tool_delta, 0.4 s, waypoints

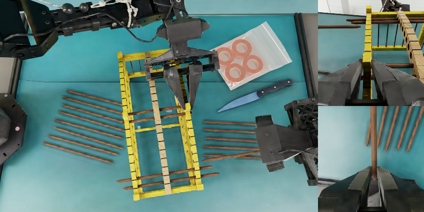R 274 534 75, 1 100 0, -15 0 99, 5. L 56 504 160, 15 30 -94, -99 1 -15, 9. Camera 694, -1 96 29, 100 1 0

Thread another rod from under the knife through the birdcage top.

R505501497501501500495 L489500504499497500491
